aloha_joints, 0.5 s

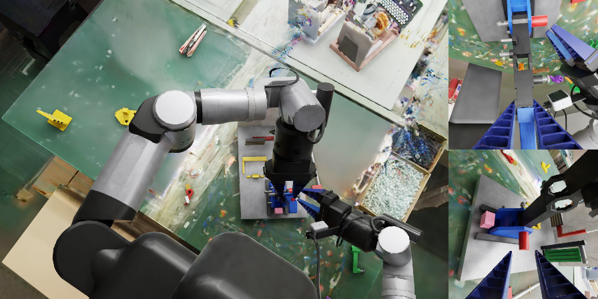R joints -29 -42 31 -76 -108 60 124, 374 -77 91, 3 86 -50, 58 39 71, 36. L joints -89 30 -72 -61 120 88 9, 321 -36 219, -45 -31 -84, 54 -84 2, 26. Camera 118 25 1130, 24 15 -96, 53 -85 0
[-1.548, 0.527, -1.248, -1.060, 2.095, 1.527, 0.162, 0.25, -0.505, -0.741, 0.533, -1.330, -1.892, 1.045, 2.164, 0.35]

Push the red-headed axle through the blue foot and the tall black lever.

[-1.549, 0.532, -1.249, -1.082, 2.088, 1.518, 0.146, 0.00, -0.497, -0.762, 0.519, -1.342, -1.904, 1.056, 2.163, 0.36]
